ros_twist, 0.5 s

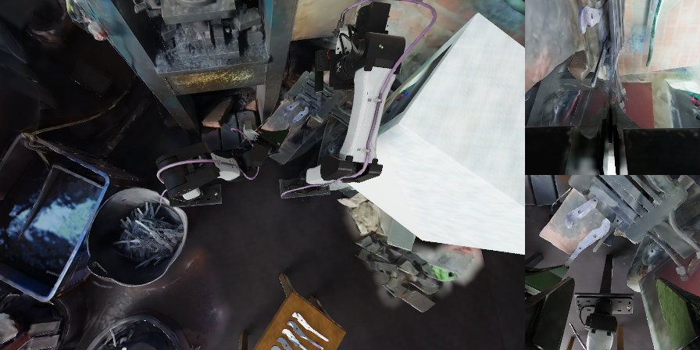R 273 -270 750, 44 2 -90, 0 -100 -2, 87. L 203 -146 576, 80 -59 -14, 6 -15 99, 3. Camera -82 0 1335, 16 -6 -98, -9 -100 5

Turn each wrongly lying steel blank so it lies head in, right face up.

right_twist: {linear: {x: 0.000, y: 0.000, z: 0.000}, angular: {x: 0.00, y: 0.00, z: 0.00}}
right_gripper: {position: 0.087}
left_twist: {linear: {x: 0.000, y: -0.001, z: -0.001}, angular: {x: -0.01, y: -0.01, z: 0.01}}
left_gripper: {position: 0.000}
